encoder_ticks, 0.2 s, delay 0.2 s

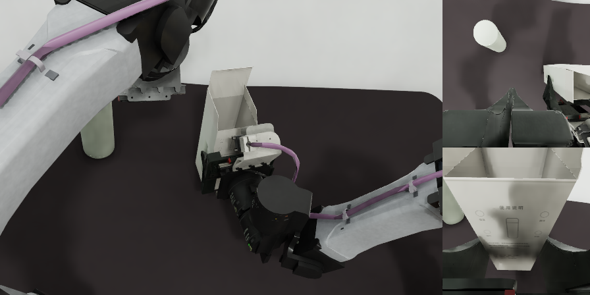R joints 69 113 46 64 58 1, 288 49 122, 98 20 -2, 20 -98 3, 66. L joints -34 78 89 -67 -25 -32, 279 189 274, 65 7 -76, 10 -99 -1, 0. Camera -119 194 687, 58 -20 -79, -11 -98 17
2839,3335,2572,2780,2706,2056,66,1664,2934,3056,1283,1764,1686,0

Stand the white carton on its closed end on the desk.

2850,3413,2598,2847,2788,2051,63,1664,2934,3056,1283,1764,1686,0
